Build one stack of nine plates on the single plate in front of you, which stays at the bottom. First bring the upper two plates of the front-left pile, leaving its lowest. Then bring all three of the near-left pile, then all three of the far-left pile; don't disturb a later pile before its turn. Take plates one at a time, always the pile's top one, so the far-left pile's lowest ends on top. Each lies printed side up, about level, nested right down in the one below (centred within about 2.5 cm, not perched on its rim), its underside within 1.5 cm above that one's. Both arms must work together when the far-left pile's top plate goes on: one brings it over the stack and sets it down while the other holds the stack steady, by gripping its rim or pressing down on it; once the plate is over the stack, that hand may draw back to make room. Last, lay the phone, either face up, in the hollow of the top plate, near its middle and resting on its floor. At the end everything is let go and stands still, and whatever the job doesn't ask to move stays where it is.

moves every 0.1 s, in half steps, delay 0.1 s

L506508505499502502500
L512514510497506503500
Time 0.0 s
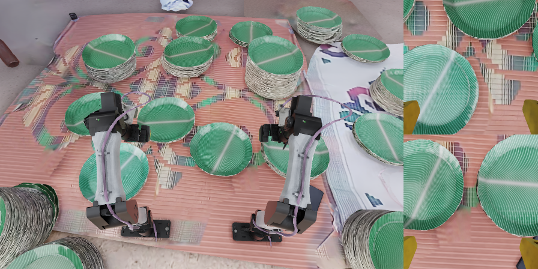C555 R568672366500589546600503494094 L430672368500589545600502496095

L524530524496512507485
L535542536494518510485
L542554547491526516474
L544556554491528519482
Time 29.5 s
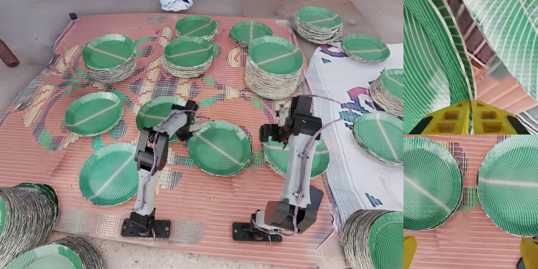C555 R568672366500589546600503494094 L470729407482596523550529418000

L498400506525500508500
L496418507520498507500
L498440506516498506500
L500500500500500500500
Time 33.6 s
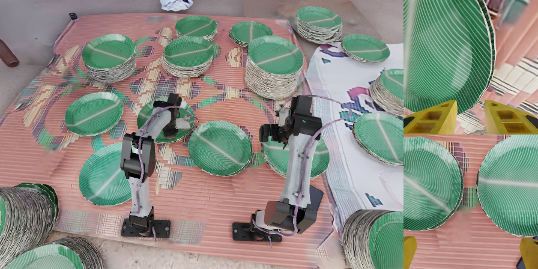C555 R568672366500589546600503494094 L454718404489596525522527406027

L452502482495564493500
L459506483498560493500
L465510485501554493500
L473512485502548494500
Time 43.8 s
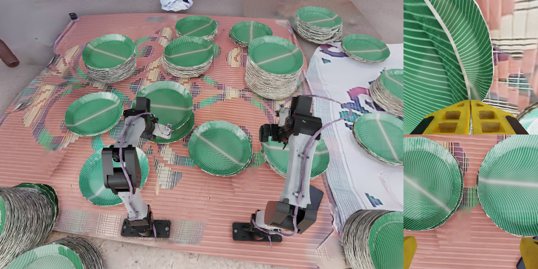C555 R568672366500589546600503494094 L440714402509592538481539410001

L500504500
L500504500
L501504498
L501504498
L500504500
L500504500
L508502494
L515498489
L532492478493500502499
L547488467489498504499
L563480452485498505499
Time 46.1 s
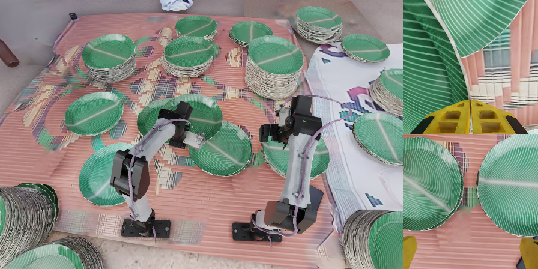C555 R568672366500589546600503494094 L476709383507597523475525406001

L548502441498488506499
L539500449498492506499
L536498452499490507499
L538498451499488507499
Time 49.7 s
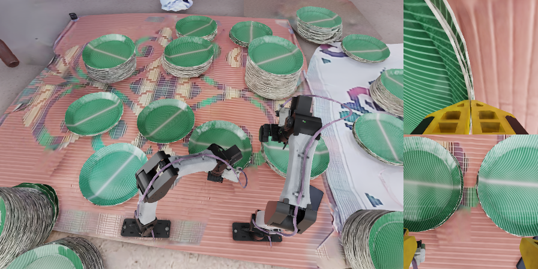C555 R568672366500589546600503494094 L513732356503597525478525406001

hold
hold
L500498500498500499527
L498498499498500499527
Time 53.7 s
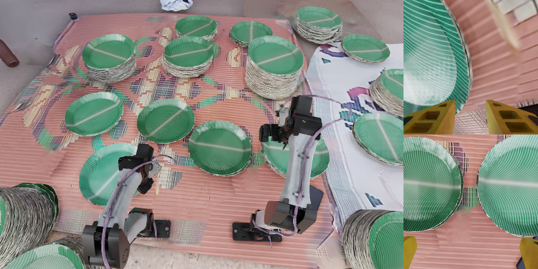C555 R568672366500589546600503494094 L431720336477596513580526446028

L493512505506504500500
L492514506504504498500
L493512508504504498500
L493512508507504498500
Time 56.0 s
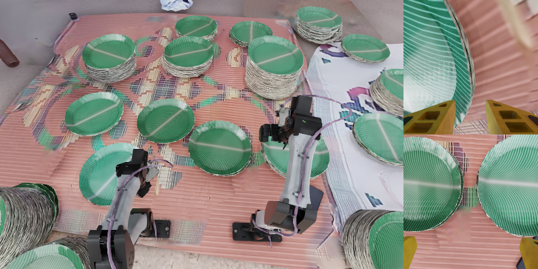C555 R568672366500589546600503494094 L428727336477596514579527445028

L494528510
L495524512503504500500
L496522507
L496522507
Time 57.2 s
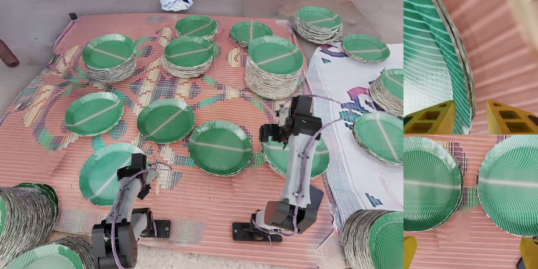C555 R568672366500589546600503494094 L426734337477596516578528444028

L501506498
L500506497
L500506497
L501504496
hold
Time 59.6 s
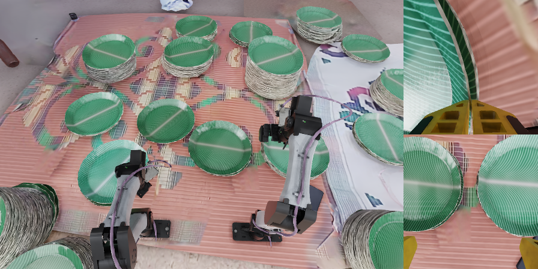C555 R568672366500589546600503494094 L428726338478596517577528442002

L490424494511494520498
L487438494510492519498
L485448495508490518498
L483462498508490515498
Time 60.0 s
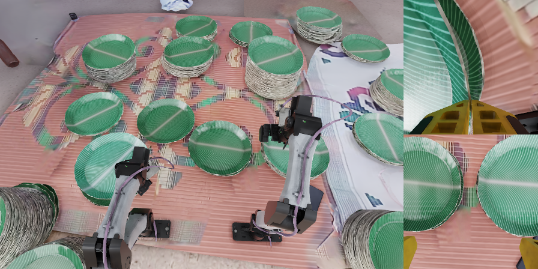C555 R568672366500589546600503494094 L429718337473594521574534442002

L483472501508492512498
L486476504508492509498
L488478508509494508498
L489478509509494508498
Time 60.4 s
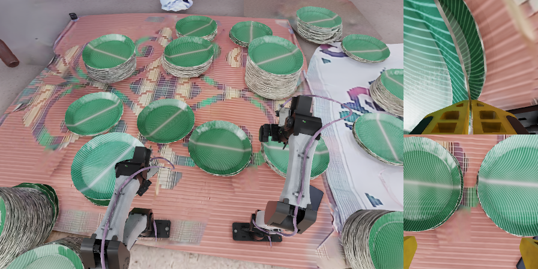C555 R568672366500589546600503494094 L428717336471593520574535443002

L489478509509496508498
L492480509509496505498
L493488505505498504498
L496494502
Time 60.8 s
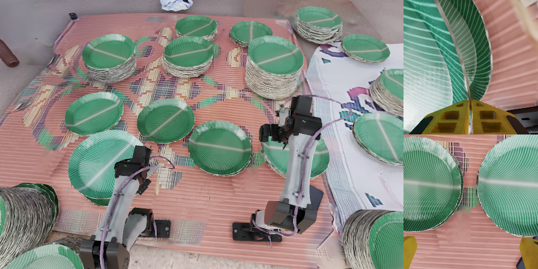C555 R568672366500589546600503494094 L427714337468592523574539446002

hold
hold
hold
hold
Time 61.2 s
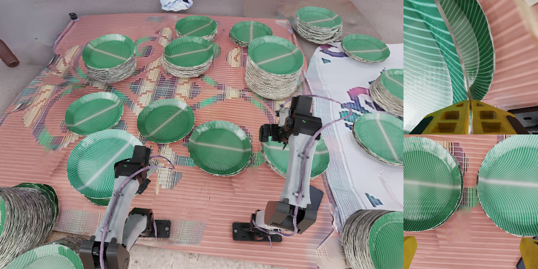C555 R568672366500589546600503494094 L427714337467592523574540446002

L510498501
L519496503500504497498
L539488504497508495498
L551484502494510492498
L571480501489514491498
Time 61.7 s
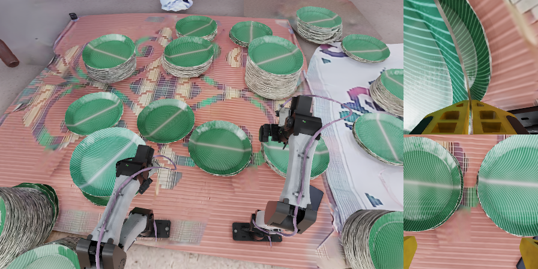C555 R568672366500589546600503494094 L430712338469592525572540444002

L579480497486516488498
L568486492488512487498
L569492491486512488498
L576494489488516490498
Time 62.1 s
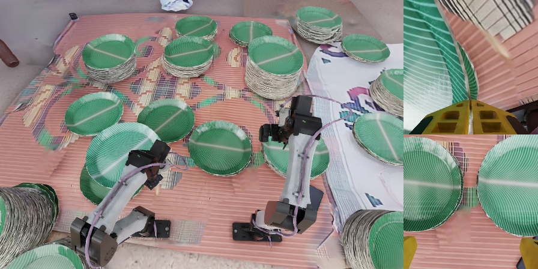C555 R568672366500589546600503494094 L442708340475594525566535434002

L589494489487524491498
L563498491489514491498
L562500493491516495498
L568504495493520496498
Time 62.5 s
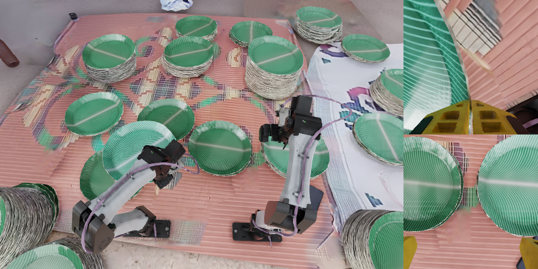C555 R568672366500589546600503494094 L454706341481595524559531425002

L582504497494528498498
L587504504496530499498
L590504509497532497498
L585504512498530496498
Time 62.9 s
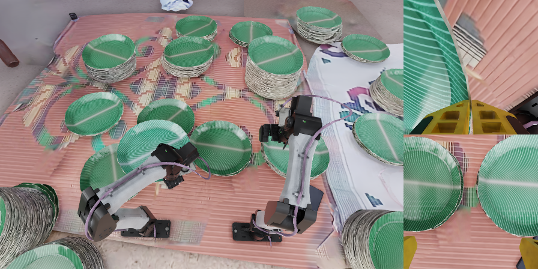C555 R568672366500589546600503494094 L468706341484596525544529415002

L586506517498532496498
L588504518500536497498
L589506519498538499498
L592506522498538499498
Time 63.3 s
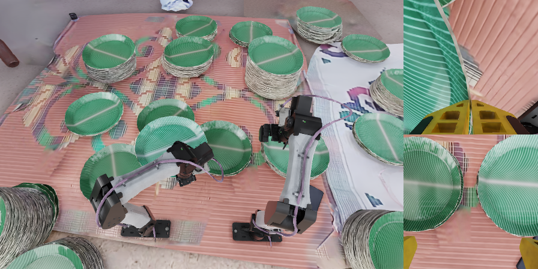C555 R568672366500589546600503494094 L481706344488595528530530409002

L591506523498538499498
L594506526497538497498
L571508516497530497498
L572508518497528497498
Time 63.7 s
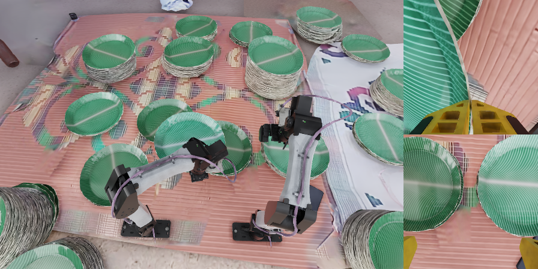C555 R568672366500589546600503494094 L494706349493595530516530406002

L576510519496528499498
L591510523496530499498
L573514516496526499498
L567528511497518500499
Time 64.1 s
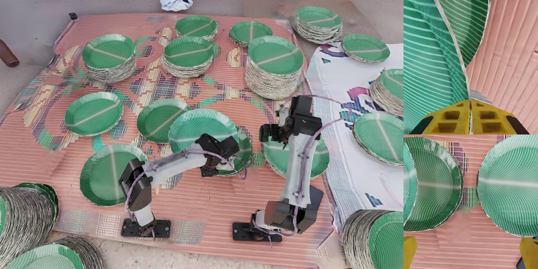C555 R568672366500589546600503494094 L505706353497595530506531405002

L567540508496512502498
L579550513496508499498
L569568512496506499498
L550572506
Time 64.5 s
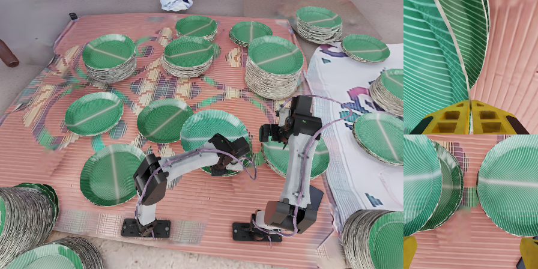C555 R568672366500589546600503494094 L514711355496595530502530405002

L536568502
L524564497
L515562495
L510558495
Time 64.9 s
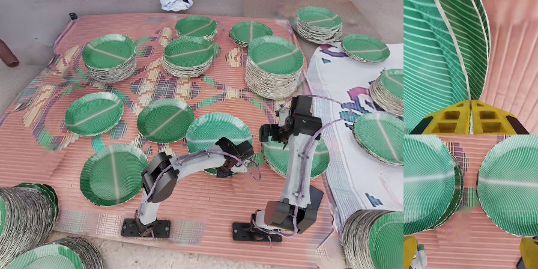C555 R568672366500589546600503494094 L519719356498595530501530405002

L508552494
L505546491
L505544491
L502544491
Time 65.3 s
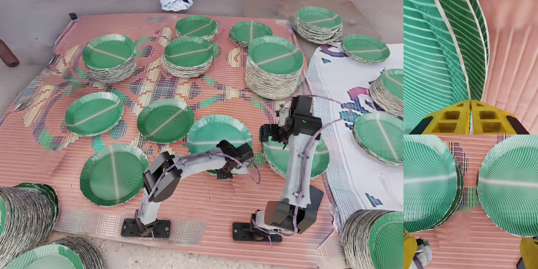C555 R568672366500589546600503494094 L519723357498595531502531405002

L501546490
L501546490
L501540490
L501534490
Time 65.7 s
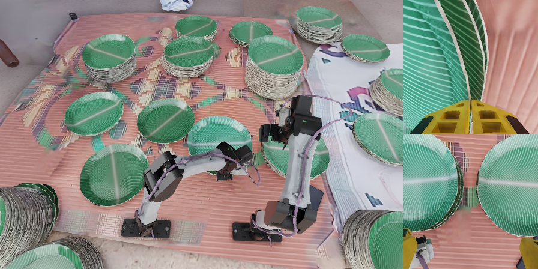C555 R568672366500589546600503494094 L519726357499595531502531405002

L499528489
L499528489
L498526487
L498526487495502503498
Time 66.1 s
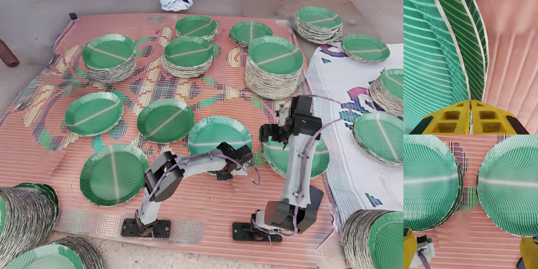C555 R568672366500589546600503494094 L520726357499595531502531405002

L498524487
L499516492
L501506496
hold
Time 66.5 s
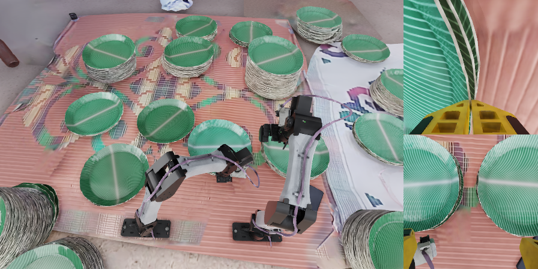C555 R568672366500589546600503494094 L519730355498596529500529404002

hold
hold
hold
L499498502500500500527
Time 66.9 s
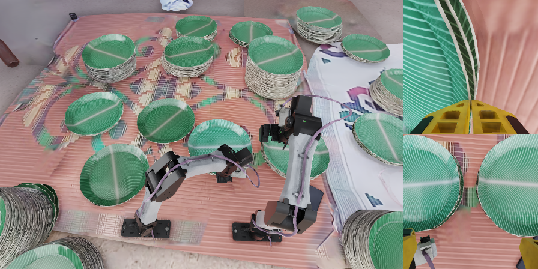C555 R568672366500589546600503494094 L520730355498596529501529404002

L499498502500500500527
L500498500500500500518
L498496499
L498482496
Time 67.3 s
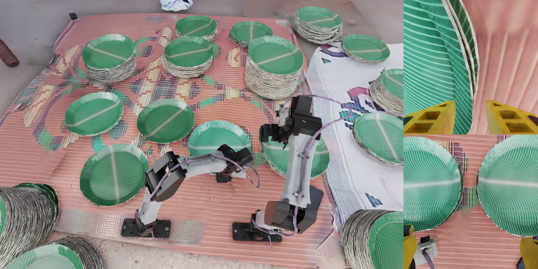C555 R568672366500589546600503494094 L520730355498596529501529404028

L499468492
L499440489500494500500
L502412489501490498500
L471400488503480497500
L429404484501472498500
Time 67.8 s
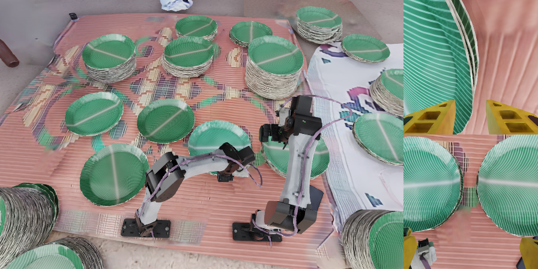C555 R568672366500589546600503494094 L521722354498596529504529404028

L396430479500470503500
L386452478500468503500
L384476484499468504500
L417488492500476503500
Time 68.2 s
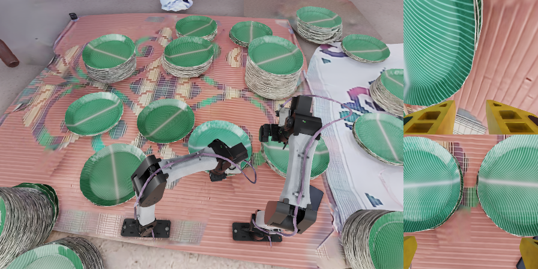C555 R568672366500589546600503494094 L507715350494596527517528405028

L424486493502476501500
L423484491504476498500
L406484490504472498500
L427480495504478498500
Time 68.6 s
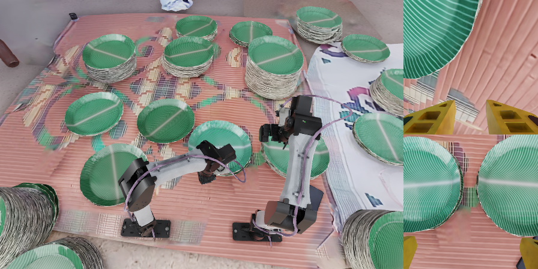C555 R568672366500589546600503494094 L497716348490596525526527407028

L429480499504476498500
L423486500503474500500
L402490497502470501500
L426486497503478500500
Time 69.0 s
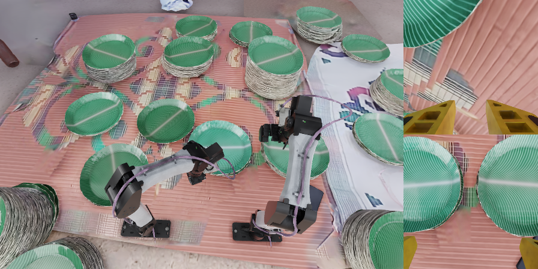C555 R568672366500589546600503494094 L484715348488596524540527412028

L426486500503478500500
L421490503502478501500
L403492505500472503500
L426490502502480501500
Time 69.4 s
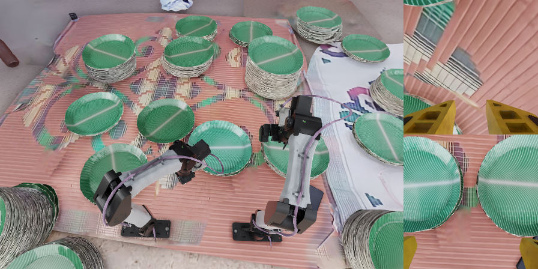C555 R568672366500589546600503494094 L472714348485596523553527419028

L430488498502484501500
L423492497500484503500
L406492498500480503500
L429492497500486503500
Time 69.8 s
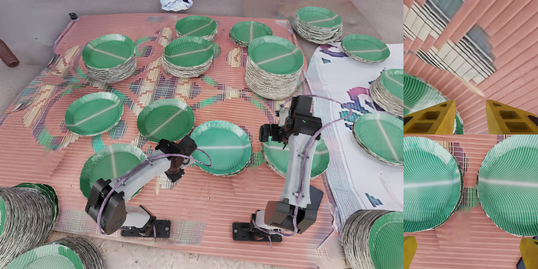C555 R568672366500589546600503494094 L460714349483596521563527428028

L431492485499490502500
L429494475497488503500
L411494468497484503500
L436492473497490503500
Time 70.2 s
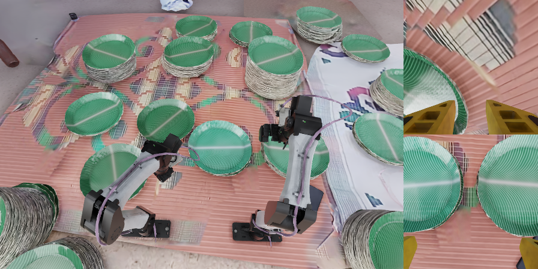C555 R568672366500589546600503494094 L450714348481596520570528434028

L441498465497492503500
L439504455496492502500
L427508444497488500500
L447502457497492500500
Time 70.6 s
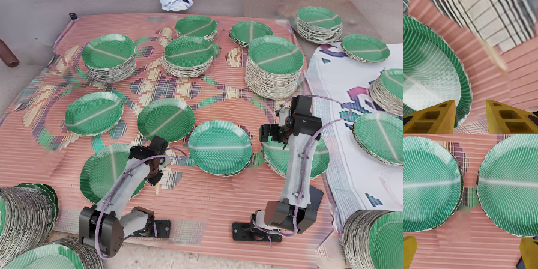C555 R568672366500589546600503494094 L438714342478596518577528443028

L464514469
L473528476497504500500
L471534478497502500500
L476526487
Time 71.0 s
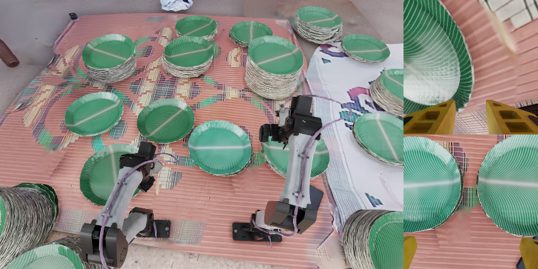C555 R568672366500589546600503494094 L433718337477596514579527445028

L486514498504504498500
L490514502504504498500
L495512503506506500500
L495514503504506498500
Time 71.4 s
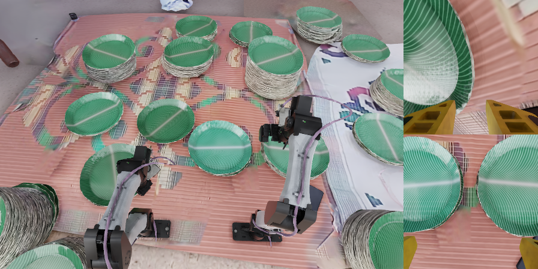C555 R568672366500589546600503494094 L430722336476596513579527445028

L495512503504504498500
L493512505
L495512503506504500500
L496508505506504500500
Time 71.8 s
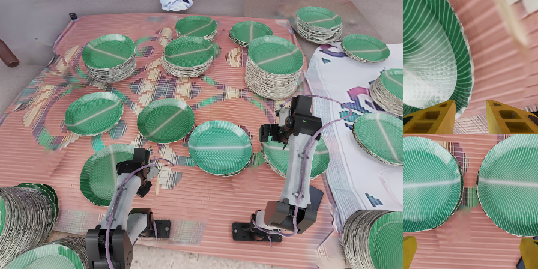C555 R568672366500589546600503494094 L429725335477596513579527445028

L497502503504504498500
L499496504
L499496504
L500496503
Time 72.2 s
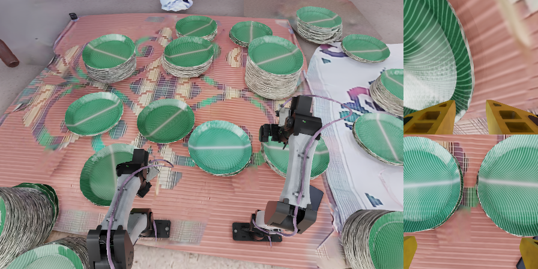C555 R568672366500589546600503494094 L429726335477596514579527445028

L500496503
hold
hold
hold
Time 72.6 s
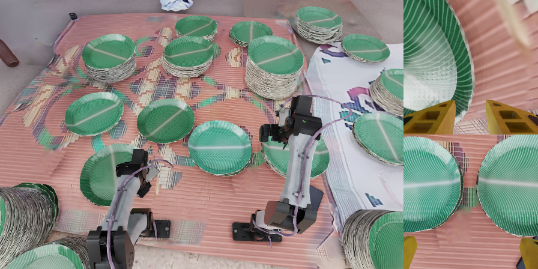C555 R568672366500589546600503494094 L429725336478596515578527444028

hold
hold
L499512502
L499526504
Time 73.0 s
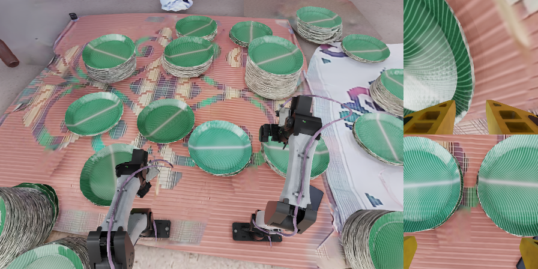C555 R568672366500589546600503494094 L429725336478596515578527444028

L496538505
L496540505
L495534509
L496528510
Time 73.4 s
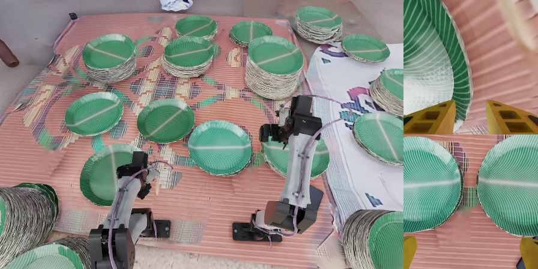C555 R568672366500589546600503494094 L428730336478596515578527444028

L496526507
L496524507
L497520503
L497516503
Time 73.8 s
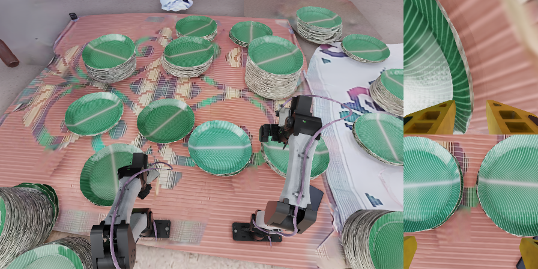C555 R568672366500589546600503494094 L427734337478596516578527444028

L499516502
L498516499
L498516499
L500512497
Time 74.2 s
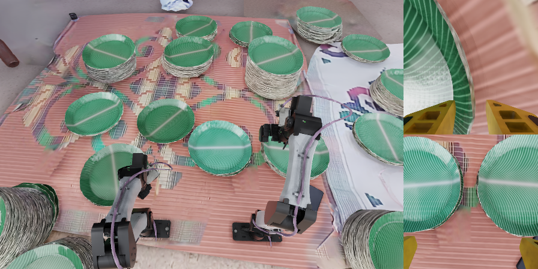C555 R568672366500589546600503494094 L427735337478596516578528444028

L500510497
L501508496
L501508496
L500508494
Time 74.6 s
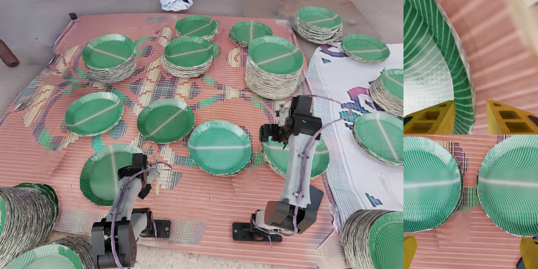C555 R568672366500589546600503494094 L427735338478596517578528444028

L501508496
L500504497
hold
hold
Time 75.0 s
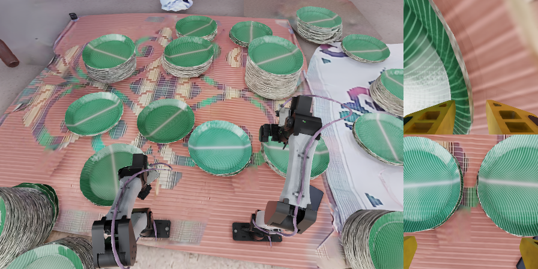C555 R568672366500589546600503494094 L427736337478596515578527444028

hold
L500500500502500501472
L500500500502500501472
L500500500502500501491
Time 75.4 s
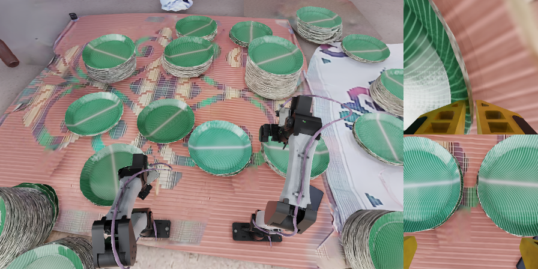C555 R568672366500589546600503494094 L427736337478596516578527444002

hold
hold
hold
hold
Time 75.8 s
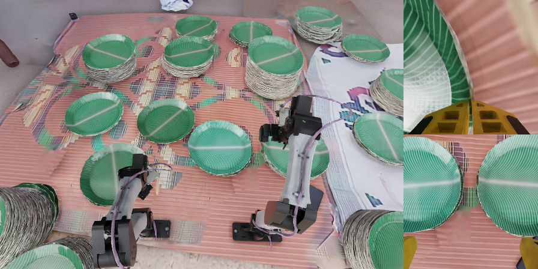C555 R568672366500589546600503494094 L427736337478596516578527444002

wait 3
L501488498
L501476498
L501456498499498502498
L502438501503498503498
L500420506508498507498
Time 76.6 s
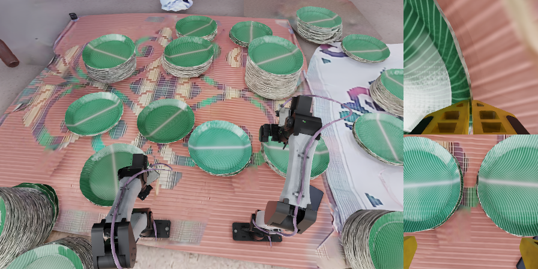C555 R568672366500589546600503494094 L428733337478596515578527443002

L499412502508496512498
L494418498508496515498
L491426495508494518498
L488442492507494517498
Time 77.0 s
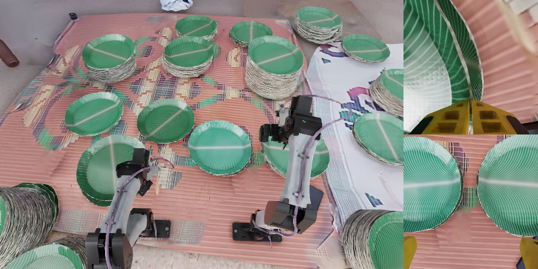C555 R568672366500589546600503494094 L429721338474594521576534444002

L490450494507494517498
L487464497505492512498
L487472499505492510498
L487478502505492507498
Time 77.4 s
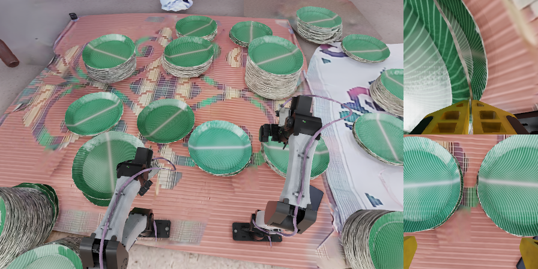C555 R568672366500589546600503494094 L428718337469593521574538444002

L490480505506494505498
L493480508506496505498
L493480508506496502498
L495482509506498502498
